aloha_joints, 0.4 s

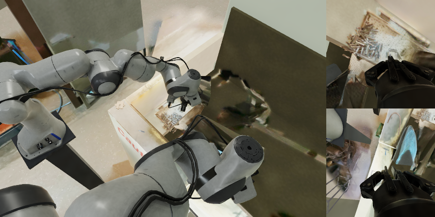R joints -9 -22 -2 -160 -2 137 58, 359 -388 162, 0 0 -100, 93 36 0, 22. L joints -19 81 -5 -57 12 133 28, 668 59 -196, -3 9 -100, 85 52 2, 5. Camera 98 -395 972, 35 39 -85, 74 -67 -1
[-0.332, 1.406, -0.095, -1.000, 0.212, 2.326, 0.497, 0.05, -0.159, -0.390, -0.039, -2.784, -0.037, 2.383, 1.020, 0.25]

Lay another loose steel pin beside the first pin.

[-0.364, 0.989, -0.098, -1.532, 0.213, 2.427, 0.390, 0.00, -0.159, -0.390, -0.039, -2.784, -0.037, 2.383, 1.020, 0.25]
